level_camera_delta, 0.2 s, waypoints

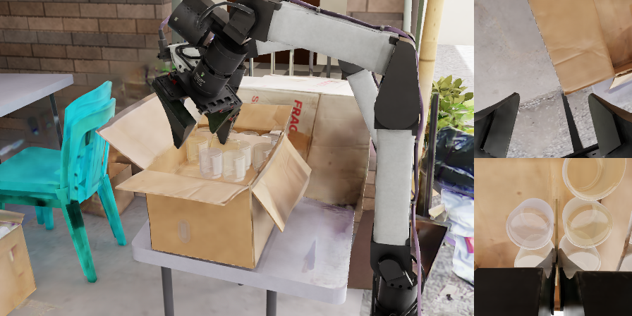R -42 464 1225, -35 93 11, 31 0 95, 2. L -78 316 865, -48 78 41, 64 -1 76, 85. Camera 693, 0 39 92, 100 1 0

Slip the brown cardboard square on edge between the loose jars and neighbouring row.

R504511499500499498498 L500500500500500500501
